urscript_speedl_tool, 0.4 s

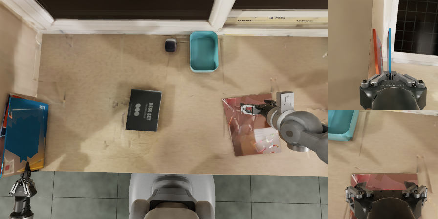R 329 857 137, -7 91 41, 99 2 12, 98. L -560 810 -110, 1 3 100, 99 -11 -1, 5. Camera 905, -3 99 12, 100 4 0

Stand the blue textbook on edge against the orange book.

speedl(in_tool([0.003, 0.005, 0.007, -0.05, -0.03, 0.00]), a=5) # right
rq_move(7) # right
speedl(in_tool([-0.002, -0.005, 0.000, 0.00, 0.00, 0.00]), a=5) # left
rq_move(255) # left
